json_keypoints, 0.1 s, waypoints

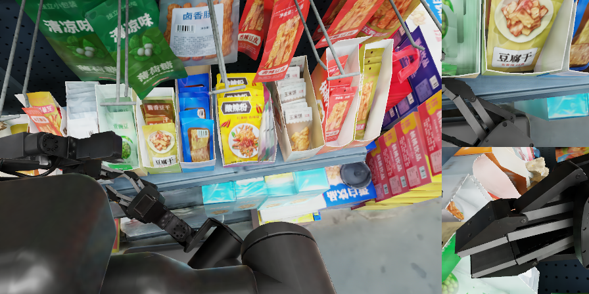R 252 75 62, 66 74 -9, 75 -67 0, 38. L 277 65 112, 9 -36 -93, -99 2 -10, 21. Camera 63 -156 753, 35 -4 -94, -10 -100 1
{"right": {"points": [172.8, -14.3, 73.1, 230.7, 94.3, 62.5, 274.2, 55.3, 62.5]}, "left": {"points": [266.0, 108.8, 223.2, 256.3, 65.5, 109.8, 297.3, 64.8, 114.1]}}

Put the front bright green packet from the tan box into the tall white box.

{"right": {"points": [162.2, -17.5, 72.1, 219.6, 91.5, 61.5, 264.1, 51.8, 61.4]}, "left": {"points": [271.2, 107.4, 227.2, 264.3, 64.3, 113.6, 304.4, 63.8, 118.6]}}
